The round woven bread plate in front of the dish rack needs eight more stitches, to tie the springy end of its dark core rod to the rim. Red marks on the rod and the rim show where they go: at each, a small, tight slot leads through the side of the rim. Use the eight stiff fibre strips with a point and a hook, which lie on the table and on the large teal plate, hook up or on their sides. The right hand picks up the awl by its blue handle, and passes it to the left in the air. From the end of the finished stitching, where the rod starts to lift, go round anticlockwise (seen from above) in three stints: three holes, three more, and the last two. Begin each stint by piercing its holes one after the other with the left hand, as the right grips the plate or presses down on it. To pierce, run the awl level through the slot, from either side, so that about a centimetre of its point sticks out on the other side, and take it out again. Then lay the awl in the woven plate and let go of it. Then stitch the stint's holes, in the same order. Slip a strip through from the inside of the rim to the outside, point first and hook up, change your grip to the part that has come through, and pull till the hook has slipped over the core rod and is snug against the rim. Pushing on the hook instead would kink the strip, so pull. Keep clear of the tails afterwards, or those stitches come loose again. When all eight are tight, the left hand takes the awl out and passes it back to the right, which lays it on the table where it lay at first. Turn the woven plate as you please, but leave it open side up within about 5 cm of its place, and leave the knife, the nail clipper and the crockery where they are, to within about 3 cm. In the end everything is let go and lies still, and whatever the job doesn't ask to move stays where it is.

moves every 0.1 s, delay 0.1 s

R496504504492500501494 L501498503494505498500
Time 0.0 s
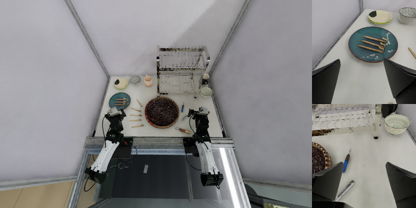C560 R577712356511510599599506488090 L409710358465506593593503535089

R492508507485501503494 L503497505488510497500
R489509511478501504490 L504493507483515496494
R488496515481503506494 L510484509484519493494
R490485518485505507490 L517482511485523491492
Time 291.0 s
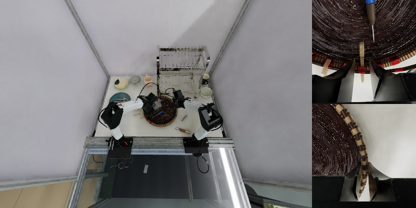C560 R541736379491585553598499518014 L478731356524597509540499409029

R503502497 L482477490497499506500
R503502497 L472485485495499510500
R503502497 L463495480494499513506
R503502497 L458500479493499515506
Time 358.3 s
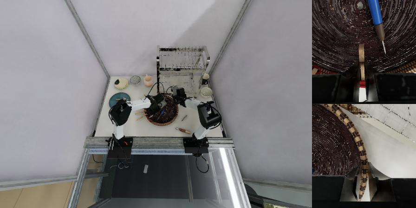C560 R539733391476573564591495541014 L489736357518597513559500419007

R504514489494501498490 L488492490
R504514489494501498490 L492493492
R504514489494501498490 L493493492
R504514489494501498490 L491493490
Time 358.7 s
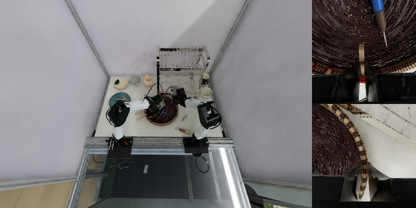C560 R539733391476573564591495541014 L486736355518598513559500419007

R504514489494501499490 L491493490
R504514489494501499490 L494494493
R504514489494501499490 L496494495
R504514489494501498490 L498494497
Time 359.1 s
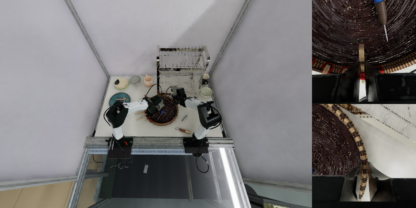C560 R539733391476573564591495541014 L484736353517598513558501419007

R505514489494501498490 L498494496
R505514489494502498490 L498494496
R504514489494501498490 L498494496
R504514489494501498490 L499494497
R504514489494501499490 L500494498
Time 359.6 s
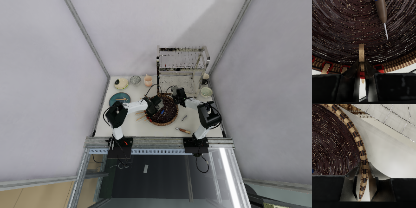C560 R539733391476573564591495541014 L483736353517598513558501419007

R504514489494501499490 L501495499
R504514489494501499490 L501496499
R504514489494501498490 L501496499
R504514489494501498490 L501497499
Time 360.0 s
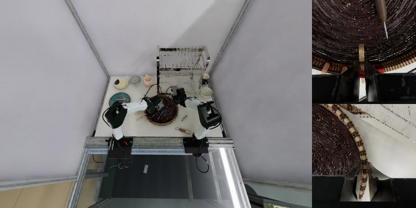C560 R538733391475573564591495541014 L483735353518598513558500419007

R504513489494501498490 L502498499
R504513489494501498490 L502499500
R504513489494501498490 L502499500
R505513489494501498490
R504513489494501498490
R505513489494501498490
R504513489494501498490
R504513489494501498490
R504513489494501498490
R504513489494501498490
R505513489494501498490 L501499500500499499523
R504513489494501498490 L501499500500499499523
